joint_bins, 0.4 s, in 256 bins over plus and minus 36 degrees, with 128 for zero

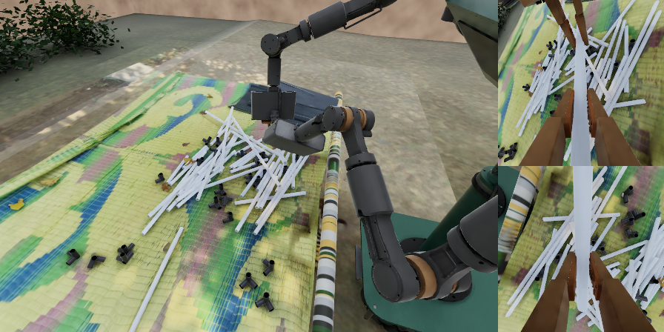R joints 44 127 44 35 -107 -69 69, 500 -46 201, -10 33 -94, 92 38 3, 10. L joints -148 -92 152 -110 2 75 16, 463 38 219, 46 -52 -72, -89 -27 -37, 10. Camera 366 661 668, 22 -73 -64, -96 -29 0

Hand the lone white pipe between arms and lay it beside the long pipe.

128 127 128 128 128 128 127 106 128 128 128 128 128 128 128 18
